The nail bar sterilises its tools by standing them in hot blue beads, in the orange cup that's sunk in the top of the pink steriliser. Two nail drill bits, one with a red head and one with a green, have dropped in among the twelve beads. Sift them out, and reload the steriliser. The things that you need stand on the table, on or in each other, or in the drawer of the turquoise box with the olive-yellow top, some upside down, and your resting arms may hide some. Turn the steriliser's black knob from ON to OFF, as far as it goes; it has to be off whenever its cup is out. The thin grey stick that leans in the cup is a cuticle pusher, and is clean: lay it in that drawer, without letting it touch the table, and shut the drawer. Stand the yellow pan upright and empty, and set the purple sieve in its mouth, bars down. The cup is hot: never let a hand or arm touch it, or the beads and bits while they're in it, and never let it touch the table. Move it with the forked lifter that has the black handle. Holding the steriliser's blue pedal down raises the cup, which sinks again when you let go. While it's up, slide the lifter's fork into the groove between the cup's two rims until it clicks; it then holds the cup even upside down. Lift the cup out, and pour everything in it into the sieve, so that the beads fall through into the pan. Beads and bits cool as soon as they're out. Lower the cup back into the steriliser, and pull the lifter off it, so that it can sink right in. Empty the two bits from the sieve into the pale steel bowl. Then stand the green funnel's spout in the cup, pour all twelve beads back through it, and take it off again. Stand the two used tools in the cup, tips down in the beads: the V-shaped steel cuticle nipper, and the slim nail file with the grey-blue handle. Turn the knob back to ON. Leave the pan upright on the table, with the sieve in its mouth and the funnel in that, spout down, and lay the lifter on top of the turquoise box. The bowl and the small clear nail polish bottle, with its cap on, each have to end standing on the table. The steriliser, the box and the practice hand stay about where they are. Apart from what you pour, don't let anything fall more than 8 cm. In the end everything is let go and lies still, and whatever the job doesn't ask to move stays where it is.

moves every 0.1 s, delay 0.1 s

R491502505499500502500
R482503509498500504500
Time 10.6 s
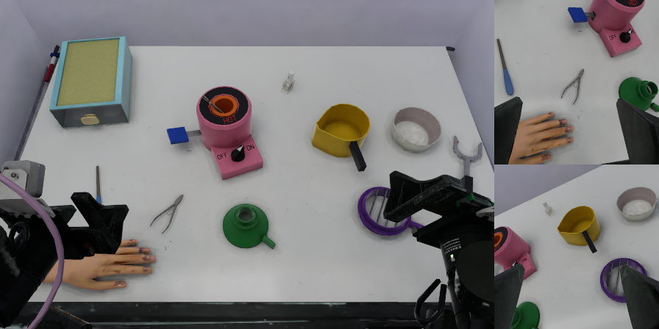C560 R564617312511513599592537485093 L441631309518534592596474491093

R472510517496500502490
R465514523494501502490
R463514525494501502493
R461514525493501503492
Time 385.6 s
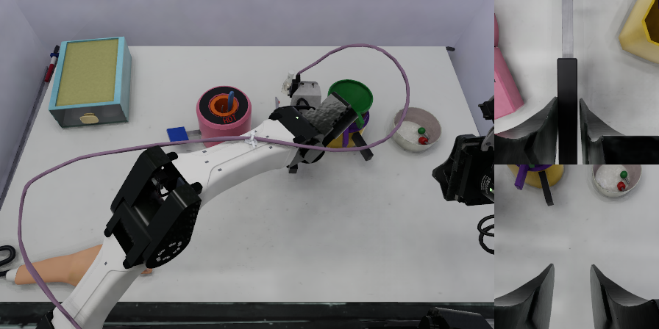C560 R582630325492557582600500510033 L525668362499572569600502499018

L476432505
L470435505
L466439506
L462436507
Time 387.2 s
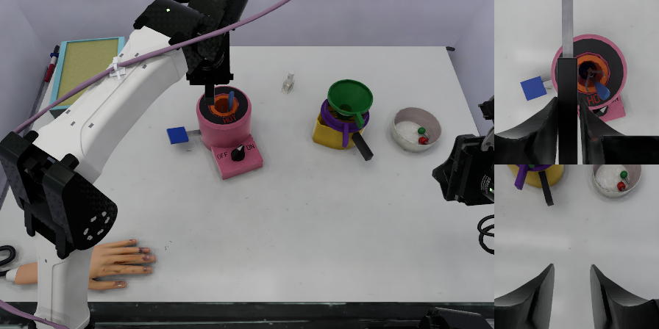C560 R582630325492557582600500510033 L481631377493574567600504505018

L468483515505501497490
L467484515506501497490
L469486514506501498490
L465487515505502498490
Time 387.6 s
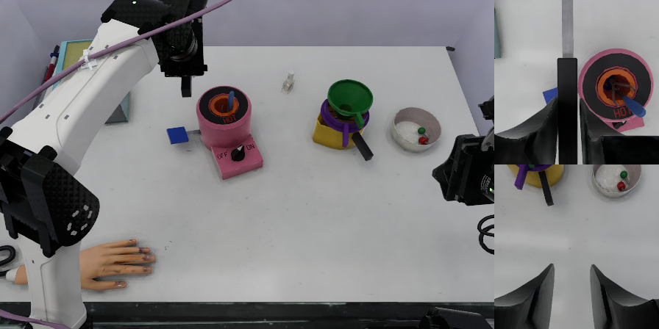C560 R582630325492557582600500510033 L469631381493574567600504506018

L472484515506501498490
L470487515506501498490
L470491514506502498490
L466494515505502498490
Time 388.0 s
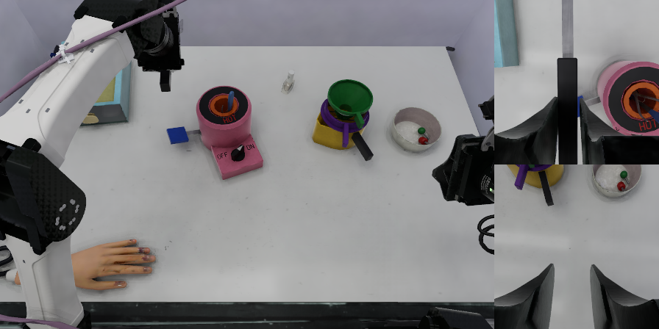C560 R582630325492557582600500510033 L458632386492574567600504508018

L460495518506501498490
L459496520507501498490
L464499518507502499490
L466500518506502499490
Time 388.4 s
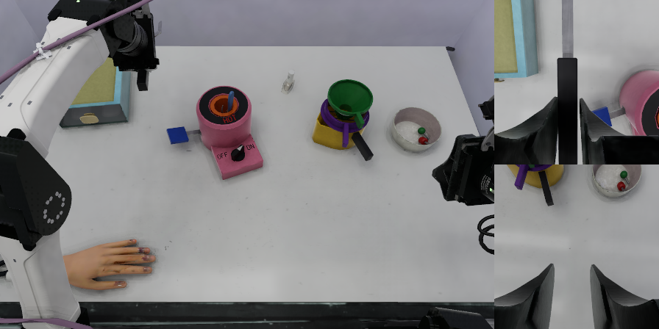C560 R582630325492557582600500510033 L445636390490574566599504510018

L467500519507502499490
L467501520507502499490
L465508520506502499490
L465512520505502499490
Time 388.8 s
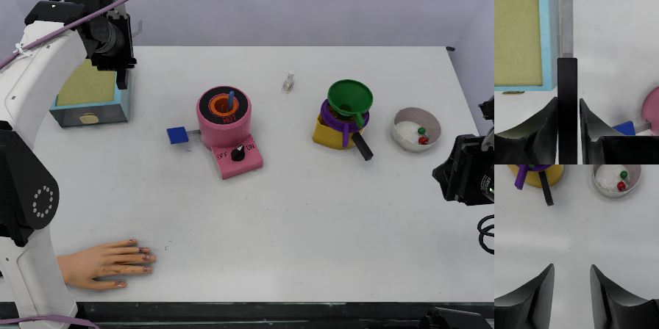C560 R582630325492557582600500510033 L433639393489573567599504511018

L466515521504502499490
L466520522503502500490
L466525522502502500490
L467524522502502500490
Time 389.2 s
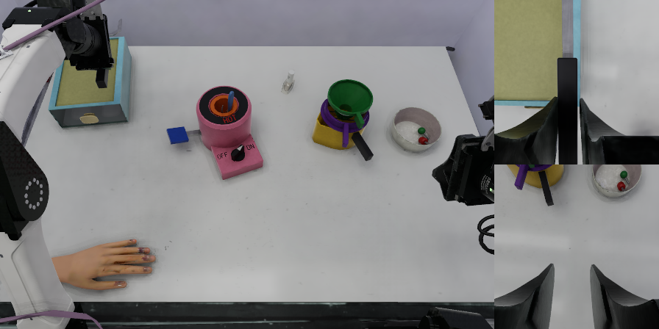C560 R582630325492557582600500510033 L421643397488572568599504513018

L466523522503502499490
L468519522504502499490
L474513521505503500490
L482511520506503500490
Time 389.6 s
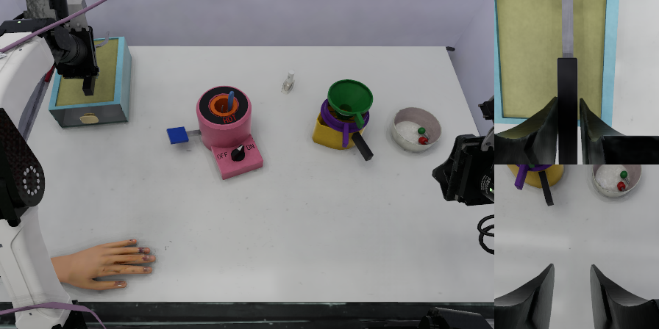C560 R582630325492557582600500510033 L409653400487575565599504515018

L490508519507503500490
L494506518507503500490
L495507515506503499490
L495512511504502499490
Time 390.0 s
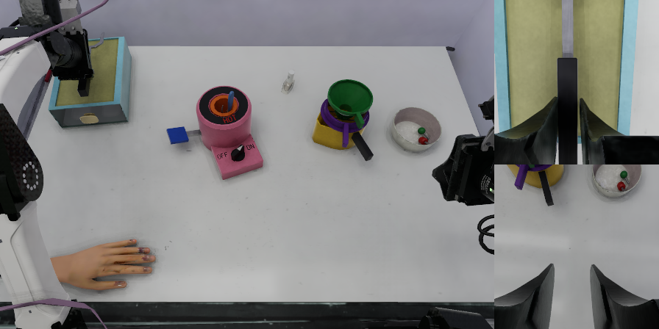C560 R582630325492557582600500510033 L406656403487573568599504514018

L495515509503502499490
L496516507
L497515507
L497513507
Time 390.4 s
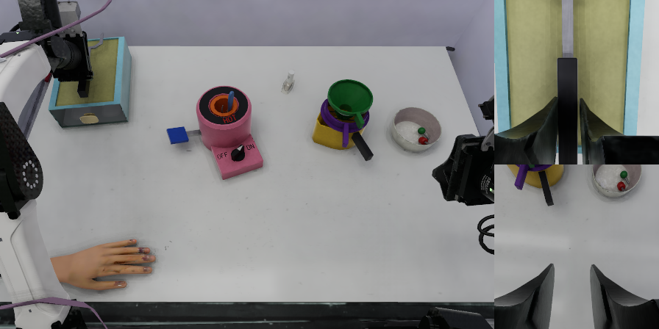C560 R582630325492557582600500510033 L404658404488572568599504513018

L498512507
L498511506
L499510505
L499508505
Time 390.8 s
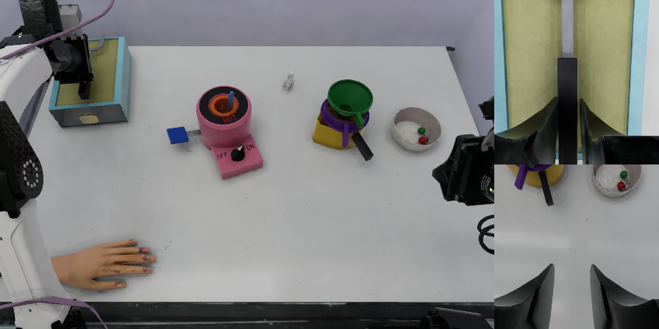C560 R582630325492557582600500510033 L404660405488572569599504513018

L499507505
L499506505
L499507505
L499506504
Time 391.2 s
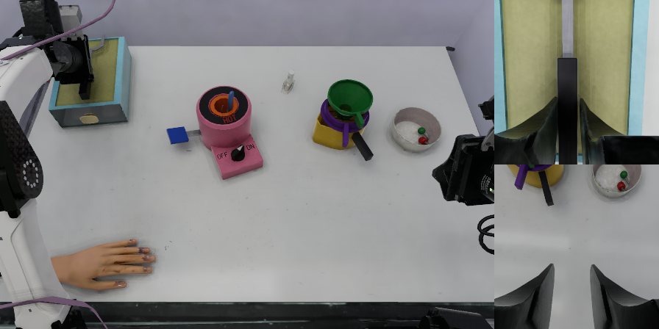C560 R582630325492557582600500510033 L404661405488571569599504513018

L500504502
hold
hold
hold
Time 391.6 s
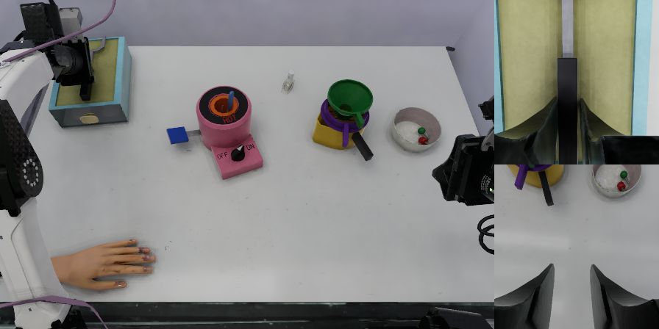C560 R582630325492557582600500510033 L404662406489571570599503512018

hold
hold
L500499499500500500517
L500499499500500500517
L500499499500500500516
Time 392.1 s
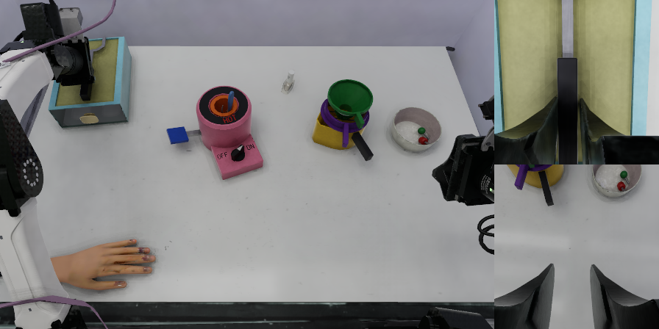C560 R582630325492557582600500510033 L404662406489570570599503512025

hold
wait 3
L500491499
L500482498499500500500
L502465496501501500500
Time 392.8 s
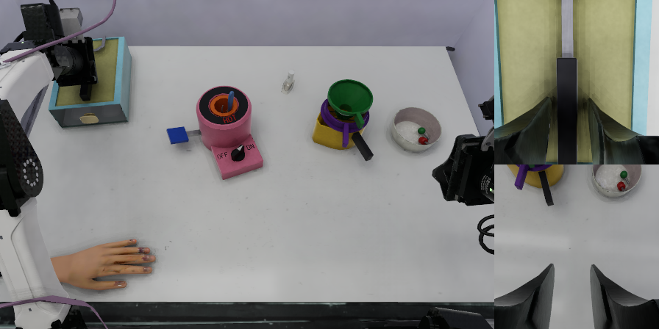C560 R582630325492557582600500510033 L404663406490571570599503512034

L503448495504501500500
L506449482505502500500
L509452468505503500500
L511460457505503500500
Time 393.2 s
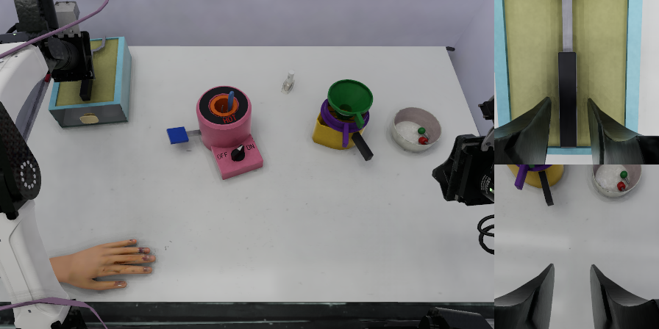C560 R582630325492557582600500510033 L404656403490571570599502511034

L509473469504503500500
L508480473505503500500
L509485473505503500500
L511489462503504500500
